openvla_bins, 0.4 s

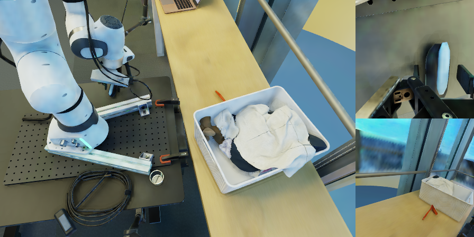R -300 -138 952, -25 51 82, -97 -15 -20, 55. Camera 788, 0 -52 -85

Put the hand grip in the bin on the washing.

128 128 128 129 128 129 40
